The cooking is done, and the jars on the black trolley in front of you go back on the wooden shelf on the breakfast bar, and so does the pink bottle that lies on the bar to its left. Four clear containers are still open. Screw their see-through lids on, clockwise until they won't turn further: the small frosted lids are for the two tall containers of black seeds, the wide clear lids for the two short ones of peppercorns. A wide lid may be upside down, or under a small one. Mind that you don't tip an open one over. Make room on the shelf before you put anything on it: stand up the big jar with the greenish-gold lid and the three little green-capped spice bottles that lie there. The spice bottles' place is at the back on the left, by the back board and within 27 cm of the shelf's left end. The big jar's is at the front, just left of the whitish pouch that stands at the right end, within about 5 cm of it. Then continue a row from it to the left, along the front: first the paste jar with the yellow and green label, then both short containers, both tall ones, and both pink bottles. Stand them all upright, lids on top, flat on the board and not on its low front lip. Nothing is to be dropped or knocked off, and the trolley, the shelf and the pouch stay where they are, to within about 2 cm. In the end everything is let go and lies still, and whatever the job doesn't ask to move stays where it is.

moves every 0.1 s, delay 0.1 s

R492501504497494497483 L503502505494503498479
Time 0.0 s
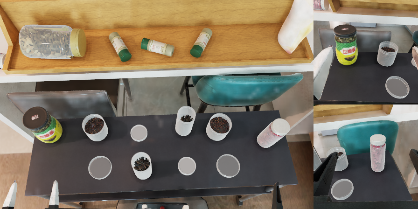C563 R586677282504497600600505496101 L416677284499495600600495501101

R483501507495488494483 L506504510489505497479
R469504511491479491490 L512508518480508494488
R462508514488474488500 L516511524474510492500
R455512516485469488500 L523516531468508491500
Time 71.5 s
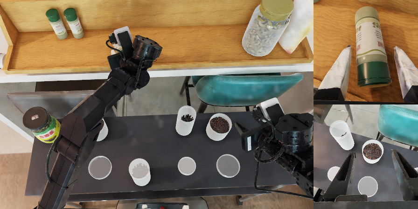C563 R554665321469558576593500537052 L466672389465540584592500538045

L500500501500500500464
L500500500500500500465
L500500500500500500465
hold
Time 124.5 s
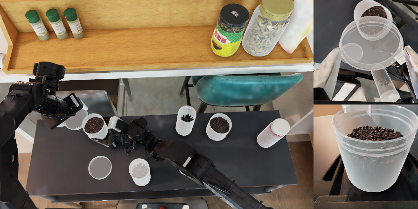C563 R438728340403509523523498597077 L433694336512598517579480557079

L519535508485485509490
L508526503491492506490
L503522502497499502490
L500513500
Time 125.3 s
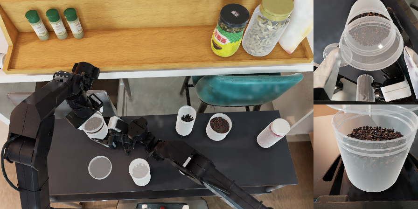C563 R438728340403509523523498597077 L440708339502600502569498572079

hold
L500505499499500501504
L500509499
L500511499499500501500
L500512499
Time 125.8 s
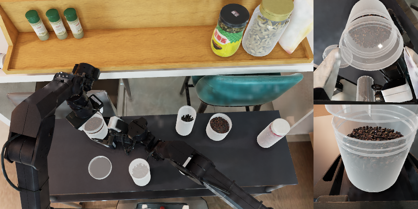C563 R438728340403509523523498597077 L439710339501600501569498572079

L500512500
L500512499
L500511499
L499511499
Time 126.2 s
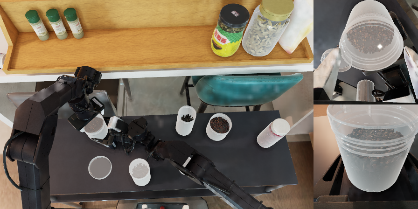C563 R438728340403509523523498597077 L440714339501600501569498572079

L499508499
L499508499
L499508499
L499508499
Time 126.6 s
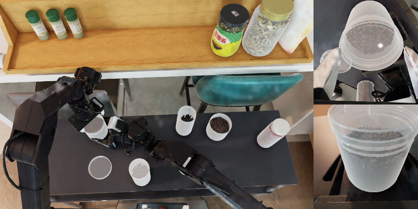C563 R438728340403509523523498597077 L440714339501600502569498572079

L499508499
L499508499
L499508499
L499508499
L499508499
L499508499
L500508499
L499508499
L499508499
L499507500498514501500
L500506500498528502500
L500506500498532502500
L499506500498532502500
L499506499498533502500
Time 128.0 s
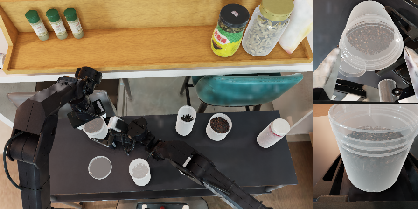C563 R438728340403509523523498597077 L440714339501600501591499542080

L499506499499533502500
L499506499499519501500
L499505499499504501500
L499505499
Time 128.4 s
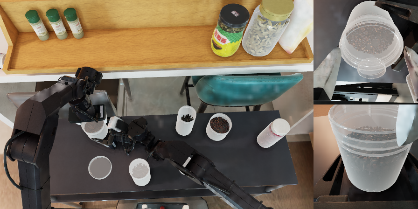C563 R438728340403509523523498597077 L440714339500600501600500509080

L499505499
L499505499
L499505499
L499505499
L499505499
L499505499
L499505499
L499505499
L499505499
L499505499
L499505499499516501500
L498506499499531502500
L498507499499536502500
L498507499499536502500
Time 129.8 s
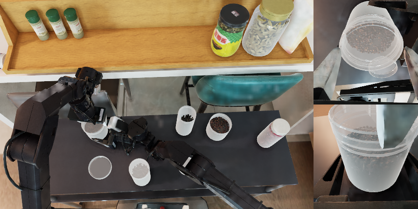C563 R438728340403509523523498597077 L440714339500600502598500479080

L498507499499535502500
L499503499499534501500
L499502499499520501500
L499502499499504500500
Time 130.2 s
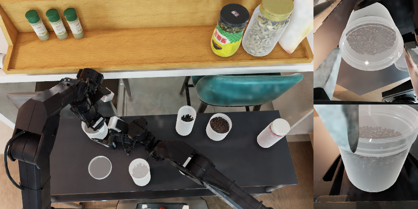C563 R438728340403509523523498597077 L440716339499600502576502435079

L499502499
L500502499
L500502499
L500502499
L500502499
L500502499
L500502499
L500502499
L500502499
L500502499
L500502499
L500502499500500500507
L500503499
L500503499499519501500
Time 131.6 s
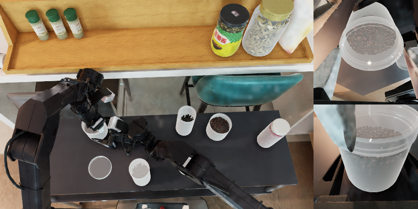C563 R438728340403509523523498597077 L440716339499600502575502434079

L500503499499537501500
L499502499499542501500
L499501499500543501500
L499501499500543501500
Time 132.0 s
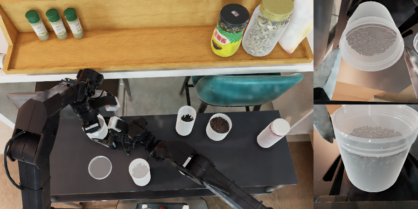C563 R438728340403509523523498597077 L440716339499600503531503405080

L499500499500542501500
L499500499499542501500
L500500499499542501500
L500499500500542500500
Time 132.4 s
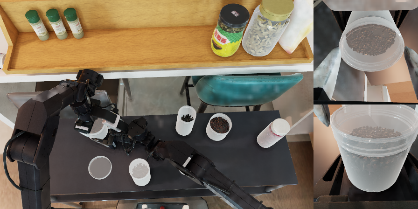C563 R438728340403509523523498597077 L440716339499600503467503406080

L500499500500542500500
L499499500500543500500
L499499500500544500500
L500498499500524500500
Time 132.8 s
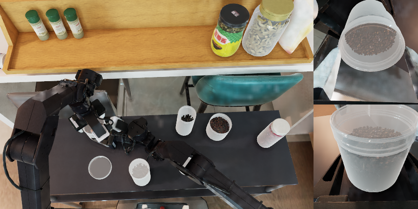C563 R438728340403509523523498597078 L439717340500600504417502444080

L501498497499507500500
L501498496
L500497496
L500497496
L501497496
L501498496
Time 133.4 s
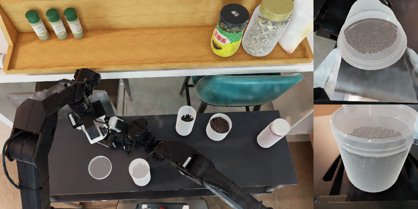C563 R438728339403509522522498597077 L439717340500600505411502455079

L501498497
L501498499
L501498499
hold
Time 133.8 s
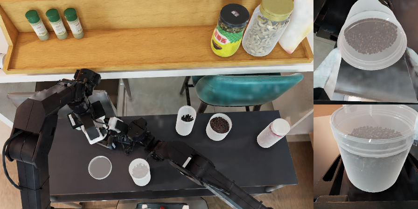C563 R438728339403509522522498598077 L439717340500600504411501455079

hold
hold
hold
L501499500500500500514
L500500500500499500509
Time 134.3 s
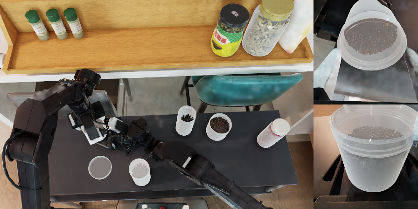C563 R438728339403509522522498598077 L439717339500600502410501456082

L500500504
L499500506503498499500
L499500504
L499500502
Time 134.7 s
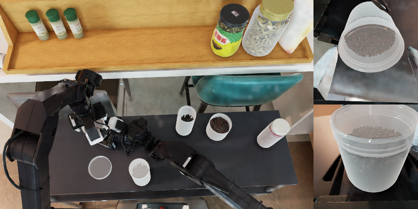C563 R438728339403509522522498598077 L440717339500600503410501456089

L499490501
L499480501
L499477501502488497500
L499481501504476495500
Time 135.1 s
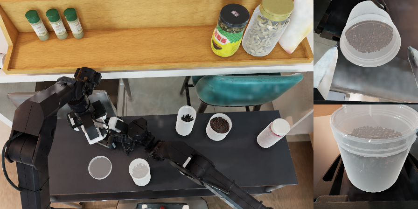C563 R438728339403509522522498598077 L440713338500600502412502453089

L498483497504469494500
L498482494504466493500
L498481492504465492500
L497480492504465491500
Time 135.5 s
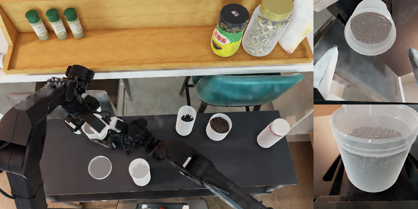C563 R438728339403509522522498598077 L440706337507599509443511418089

R500493500 L497480491504465491500
R499486499 L497480491504465491500
R500479501 L497480490504465491500
R500474501501500500490 L497479490504465491500
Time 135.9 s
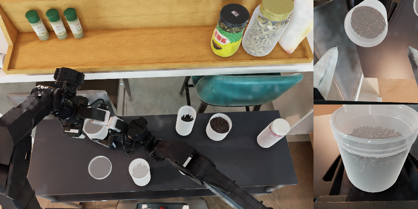C563 R439728339403511523523499597077 L439698334512598518494519402089

R502466504501501500490 L497480490504465490500
R502458506 L497480490504465490500
R507441512504504502490 L496481490504465489500
R512431517506507501490 L496481490504466489500
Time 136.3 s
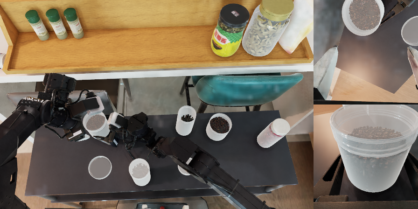C563 R441724341405518525525501597077 L438691330515595528548518414089

R519419519508516503490 L496481489504466489500
R523413519511523505490 L496481489504466489500
R529414510512526507490 L496483490504470489500
R534417504512528508490 L497485491503474489500
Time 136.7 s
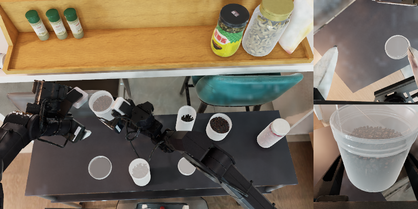C563 R452703352417517552552492585077 L436684326513591539587509451089

R538422497511527509490 L498489493502480492500
R540424495510526509490 L498492495502486495500
R544428501510526509490 L499497497501494498500
R546431504509525509490 L499500498
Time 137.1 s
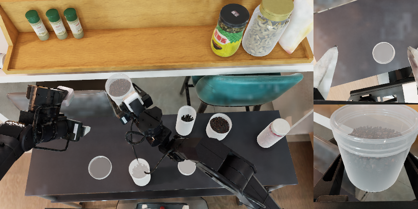C563 R470681355446506584583487554077 L435680324512589545597499475089

R548441514508523510490
R550448522507520510490
R553460533504518509490
R554466539502516508490
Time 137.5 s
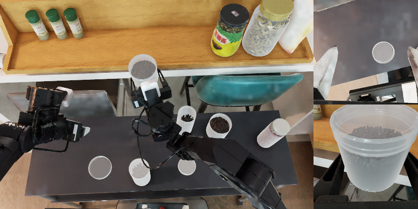C563 R489666362476497597597490524077 L435680324512589545597499476089

R552470542501514507490
R551471543500513507490
R550476541498512506490
R548481540497512505490
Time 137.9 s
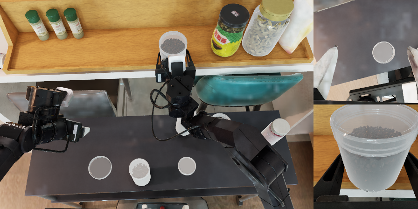C563 R511662378496501600600495504077 L435680324512589545597500476089

R536492530496510504490
R525500522495508503490
R510508511497504502490
R500509503
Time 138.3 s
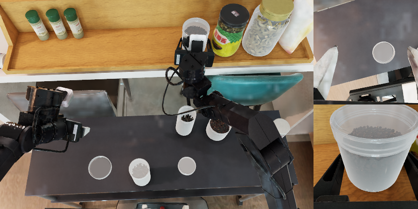C563 R526664390510511599599497490077 L435680324512589545597500476089

R497501499502500502490
R497494498502499502490
R496487498503499503490
R496486498504499503490
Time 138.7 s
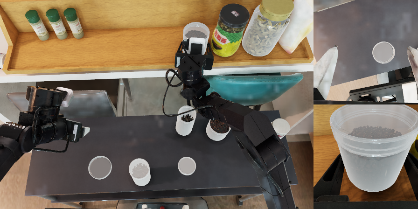C563 R527669390512513598599497488077 L435680324512589545597500476089

R495486498504499503490
R496486498503499503490
R496488498503499502490
R497489498
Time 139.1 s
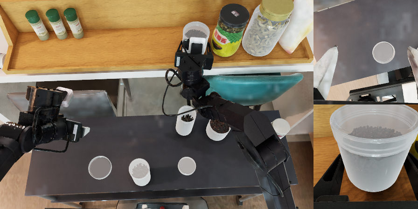C563 R526668390512512599599498488077 L435680324512589545597500476089

R498493499
R499497499
R500499500
hold
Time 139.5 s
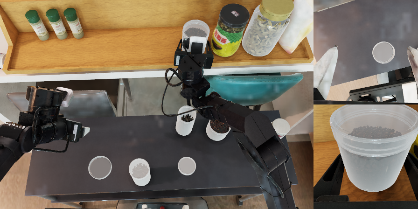C563 R526666390511510599599500489077 L435680324512589545597500476089

R500504500
R499510500
R499514500
R499518500498499499490
R500515500
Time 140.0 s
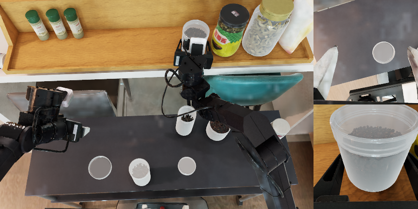C563 R525666390511508599599501489077 L435680324512589545597500476089

R500510501
R500506501499500499514
R500505501499500499512
R500505501499500499510
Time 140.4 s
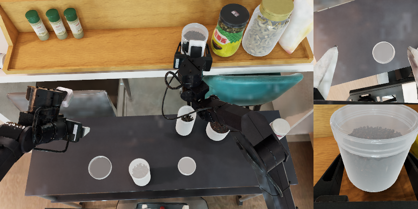C563 R525669390510509599599500490083 L435680324512589545597500476089

R500506501
R501505501
R500504500
R500504500
R501503500
R501502500
hold
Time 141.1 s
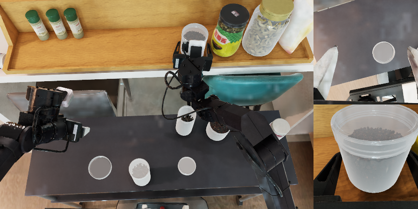C563 R525669390510509599599500490088 L435680324512589545597500476089

hold
R499500492
R499499484
R498497479
R496491478
R497490477
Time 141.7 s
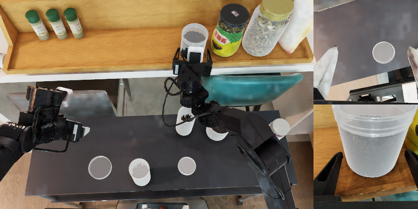C563 R525671385510511599599498490088 L435680324512589545597500476089

R497492474
R497491475500498500500
R497491476499497499500
R496490478498494495492
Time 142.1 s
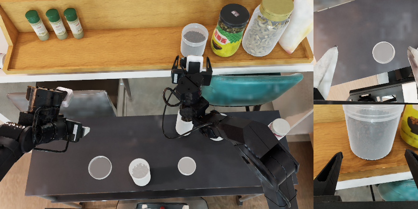C563 R524670376509512599600497491088 L435680324512589545597500476089

R493491478497492492492
R489498477494489486495
R484505475492487480500
R480517475490485474500
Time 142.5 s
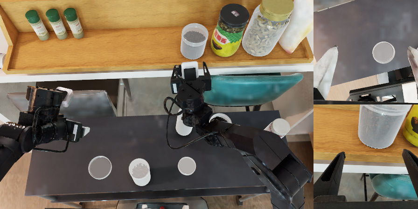C563 R520669368500518598598480504081 L435680324512589545597500476089

R476525477489483470500
R474533479489482469500 L510505504501504496500
R473535480490481469500 L520511507502508493500
R474539478490479469500 L533521512503514488500
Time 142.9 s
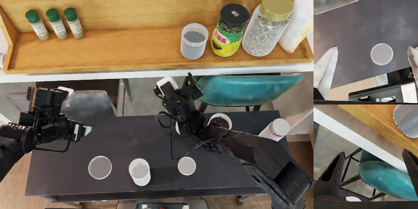C563 R511680359488537592576444532081 L437681325516587546596497472089

R476542475490477469500 L542529515503519485500
R482540470490474473500 L548536516504522484500
R486537465489472476500 L552538517505524484500
R498534456487471479500 L553540516506525484500
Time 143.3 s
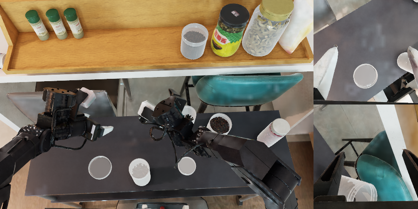C563 R502696349477557579531428562081 L455690331547576544582480446089

R505532448484470482500 L553541516507525484500
R517525443481476486500 L552543514509525484500
R523520443479483490500 L552544514511525485500
R532520447474496489500 L552546512513525485500
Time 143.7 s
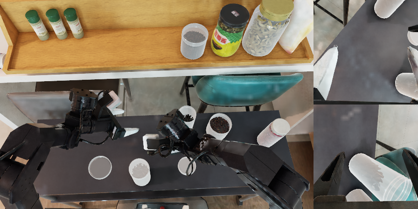C563 R505710328468581549487445582081 L477702337578555531550475417089

R539522453470506487500 L553546512515525485500
R535519466472511484500 L548544510516522486500
R529516478477514483500 L544541509517519487500
R518514486483512485500 L533533506514514490500
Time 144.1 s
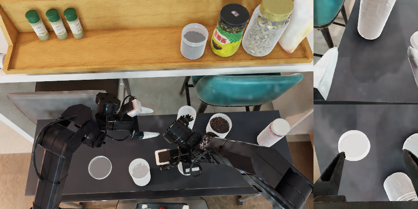C563 R518718310487598515487484598081 L498716341594531512516489402089

R512512490488509488500 L524526504511509493500
R504506496495504494500 L512513502506505496500
L504505501502502498500
hold
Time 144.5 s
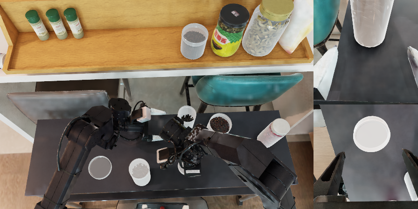C563 R523722306501600501496499600081 L506724342597522504505500400089

hold
hold
hold
hold
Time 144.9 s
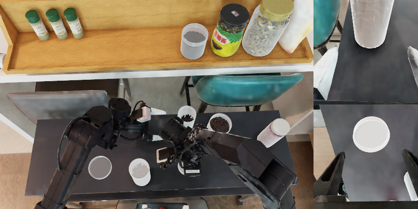C563 R522722306501600501496499600081 L506724342598521504504501400089

hold
hold
R500509501 L509502500
R500518501500501501500 L518503501
R501524500 L527506500
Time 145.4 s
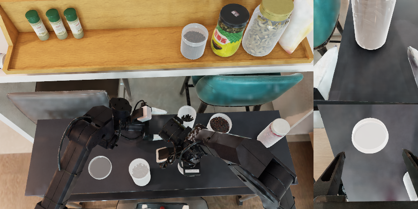C563 R522723307500600502496498600081 L508724342598521504504501400089

R502525499 L532507500
R500521500 L528508500
R500519499 L522507500
R501512499 L517506501
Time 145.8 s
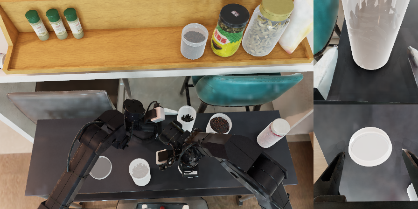C563 R522731307500600502497498600081 L518725343598520504504502400089

R501506498 L515505501
R500502499500500500460 L510503500499500500460
R500501499500500500460 L504502500499500500460
R501501499499500500460 L500501500500500501460
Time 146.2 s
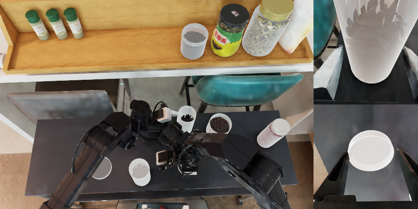C563 R522733307500600502497498600065 L523726343598520504504501400068

R501501499499500500460 L500501500500500501460
R500501499500500500460 L500501500500499501460
R500501499500500500460 L500501500500499500460
hold
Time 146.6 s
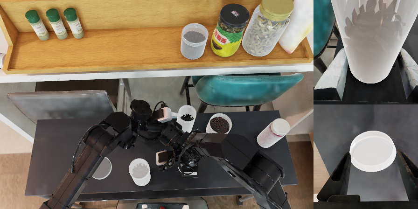C563 R522733307500600501497499600062 L523727343598521504504501400060

hold
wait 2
R500491500
R500482501
R503472500
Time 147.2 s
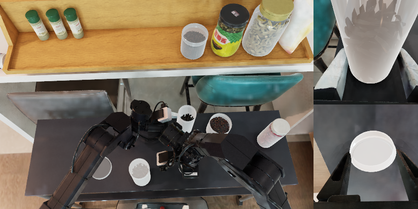C563 R523733306501600500497500600062 L523727343598520504504501400060

R505465500
R516456500 L500494500
R524450500501499501490 L500487500
R530444500 L500483498500503500490
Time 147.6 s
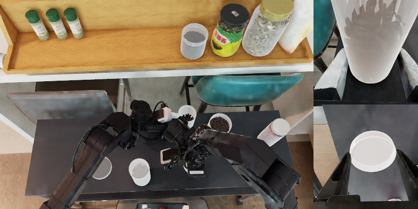C563 R527720305502600500496500600062 L523726343598521504504500400060

R532443500502499502490 L501478497502506498490
R532445500503499502490 L503480486503515496490
R531449499503499502490 L505483475504522495490
R526462499 L507489465504526495490
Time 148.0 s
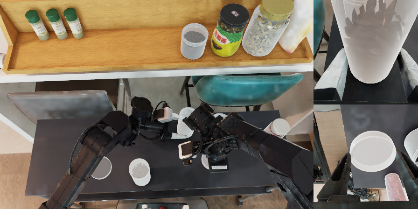C563 R539700304501600500494500600062 L524722337598519489489500401060

R523473499501500501490 L508492457504528495490
R513493499 L509500453502524499490
R505509500 L510506452499520502490
R501510499 L509505457498515504490
